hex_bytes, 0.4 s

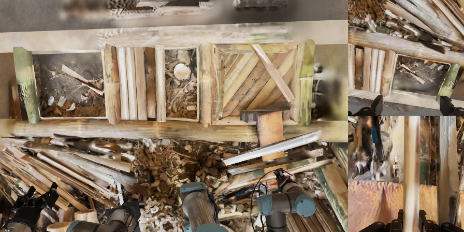R 301 1287 -414, -9 99 4, -31 -6 95, 26. L -614 850 -353, -10 88 47, -98 0 -21, 87. Camera 1446, -15 98 -10, 99 15 0

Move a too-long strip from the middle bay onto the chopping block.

8018007F7800800800915800800800800800800002
